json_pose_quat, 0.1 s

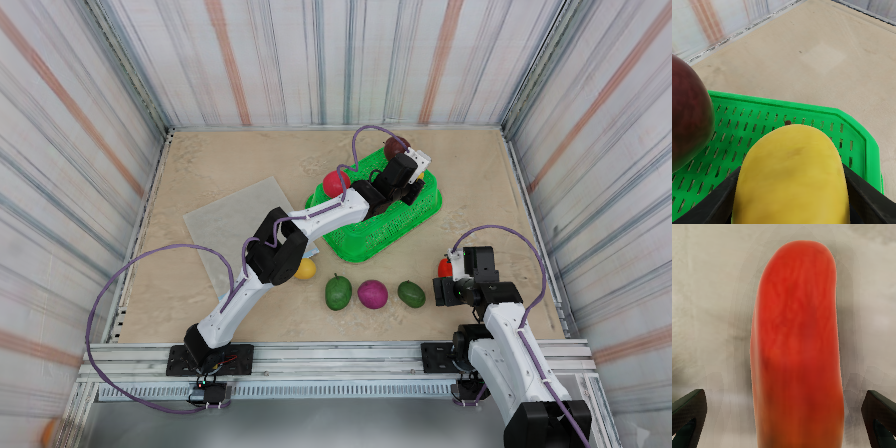R 169 -295 36, 41 4 -91, 13 -99 1, 81. L 450 -210 125, 66 -54 -52, -66 -75 -5, 46. Camera -165 3 956, 49 0 -87, -1 -100 0
{"right": {"position": [0.169, -0.295, 0.036], "rotation": [0.008, -0.975, -0.066, -0.211], "gripper": 0.081}, "left": {"position": [0.450, -0.210, 0.125], "rotation": [0.151, 0.813, -0.317, 0.464], "gripper": 0.046}}

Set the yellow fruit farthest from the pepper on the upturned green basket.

{"right": {"position": [0.192, -0.294, 0.023], "rotation": [0.005, -0.968, -0.065, -0.244]}, "left": {"position": [0.453, -0.209, 0.131], "rotation": [0.152, 0.810, -0.306, 0.476], "gripper": 0.041}}
